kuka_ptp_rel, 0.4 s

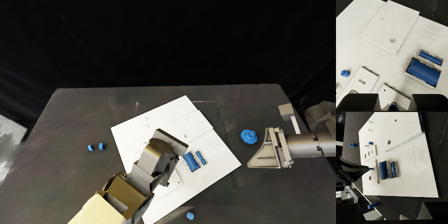R joints -20 95 71 -71 -49 -28, 258 -221 128, 20 73 -65, 18 -68 -71, 27. L joints -37 88 49 -10 0 0, 289 32 47, 52 -39 -76, -60 -80 0, 10. Camera 173 26 553, 56 -3 -83, -7 -100 -1

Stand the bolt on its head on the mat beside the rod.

R: PTP_REL {A1 1.03, A2 -1.17, A3 -3.15, A4 5.66, A5 -5.27, A6 12.46}
R: GRIP(28.0)
L: PTP_REL {A1 4.24, A2 -1.61, A3 2.14, A4 0.51, A5 10.12, A6 -14.17}
L: GRIP(0.0)
